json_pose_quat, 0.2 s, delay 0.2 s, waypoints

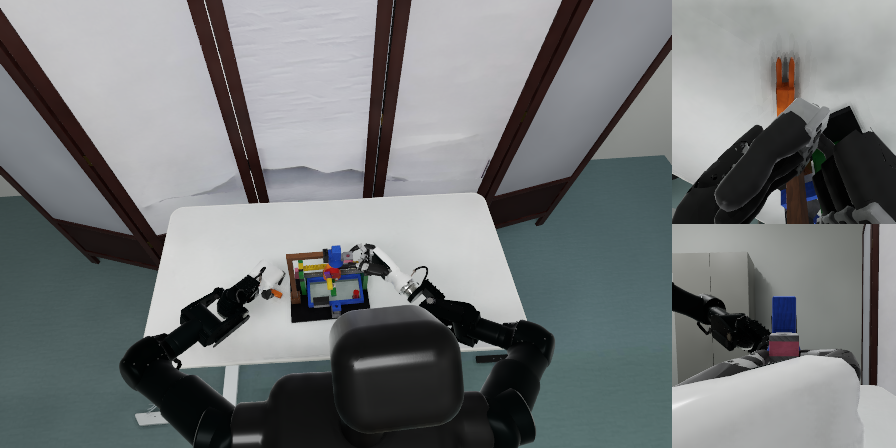R 432 -8 244, -4 95 30, 100 5 -2, 23, tips -18 140 185, -14 180 189, -25 143 149, -46 148 144, -68 151 138. L 445 214 44, -12 -25 -96, 88 -48 1, 34, tips 44 115 189, 44 187 194, 49 130 149, 69 134 140, 89 138 129. Camera -104 41 1182, 57 -2 -82, -4 -100 -1
{"right": {"position": [0.432, -0.008, 0.244], "rotation": [0.587, -0.413, -0.425, -0.551], "gripper": 0.023, "thumb": [-0.018, 0.140, 0.185], "index": [-0.014, 0.180, 0.189], "middle": [-0.025, 0.143, 0.149], "ring": [-0.046, 0.148, 0.144], "little": [-0.068, 0.151, 0.138]}, "left": {"position": [0.445, 0.214, 0.044], "rotation": [0.077, 0.851, 0.506, -0.116], "gripper": 0.034, "thumb": [0.044, 0.115, 0.189], "index": [0.044, 0.187, 0.194], "middle": [0.049, 0.130, 0.149], "ring": [0.069, 0.134, 0.140], "little": [0.089, 0.138, 0.129]}}

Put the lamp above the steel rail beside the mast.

{"right": {"position": [0.431, -0.008, 0.244], "rotation": [0.585, -0.417, -0.429, -0.548], "gripper": 0.048, "thumb": [-0.018, 0.136, 0.187], "index": [-0.013, 0.185, 0.188]}, "left": {"rotation": [0.078, 0.851, 0.504, -0.120], "gripper": 0.040, "thumb": [0.044, 0.116, 0.189], "index": [0.044, 0.186, 0.194], "middle": [0.049, 0.130, 0.148]}}
